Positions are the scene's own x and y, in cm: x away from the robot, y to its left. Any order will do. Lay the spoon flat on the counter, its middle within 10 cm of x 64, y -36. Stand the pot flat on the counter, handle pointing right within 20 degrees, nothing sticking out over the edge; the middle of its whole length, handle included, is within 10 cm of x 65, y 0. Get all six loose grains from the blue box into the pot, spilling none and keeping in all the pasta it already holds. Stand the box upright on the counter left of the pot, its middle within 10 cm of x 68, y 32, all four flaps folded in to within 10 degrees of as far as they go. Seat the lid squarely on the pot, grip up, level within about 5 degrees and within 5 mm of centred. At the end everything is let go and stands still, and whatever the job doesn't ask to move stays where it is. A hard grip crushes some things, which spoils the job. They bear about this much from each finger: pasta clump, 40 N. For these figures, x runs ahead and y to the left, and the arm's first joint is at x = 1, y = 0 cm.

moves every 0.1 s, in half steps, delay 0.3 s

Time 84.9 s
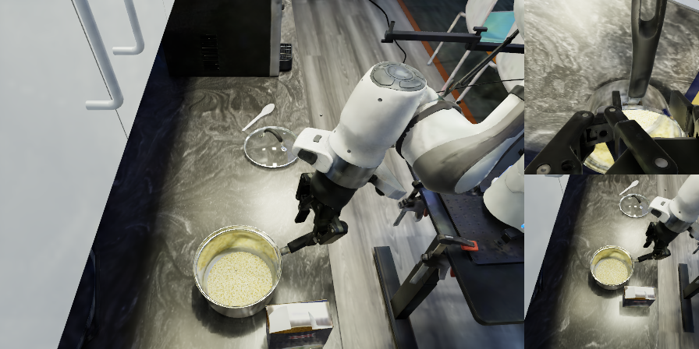C550 R520652338474596493534502406051e636538378

R476538491499500498495
R477520493499500498495
R477506493500500500493
R479502492
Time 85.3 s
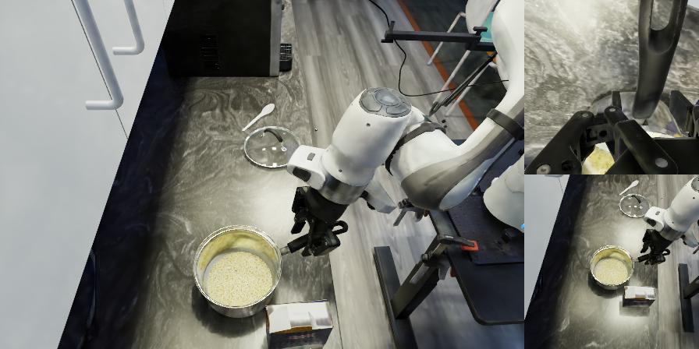C550 R518662337475596493534502406050e630540377

R480504494500500500493
R482504495
R485506496499500498460
R489508496499500498462
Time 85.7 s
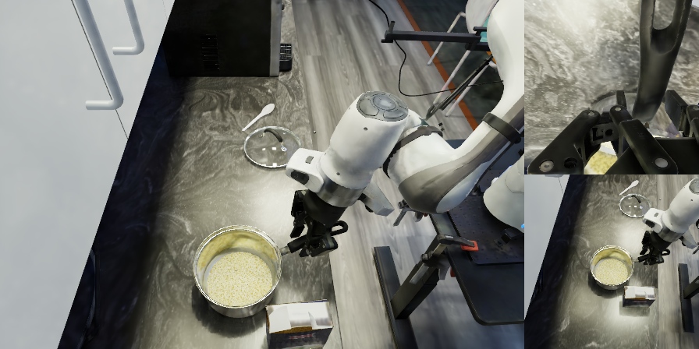C550 R518662337475596492534502406042e629541376

R495506498499500498465
R498504501499500498474
R503502501499500498478
R503502501499500498478
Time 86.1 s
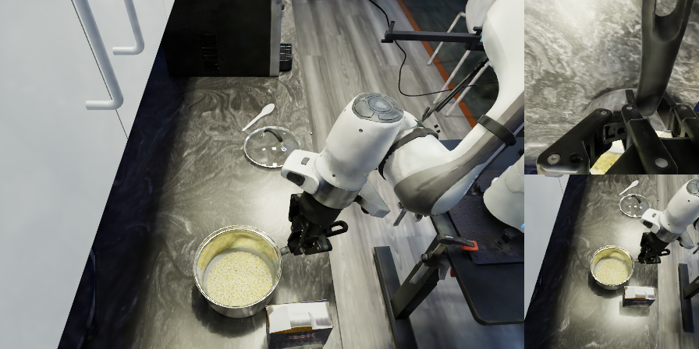C550 R516663336474596492534501406025e627542376

R503502501499500498478
R503502501
R503502501
R503502501
R503502501
R504492509499494498490
R503480516500490500490
R502480539500474500490
R500480559500462500490
R499480575501452502490
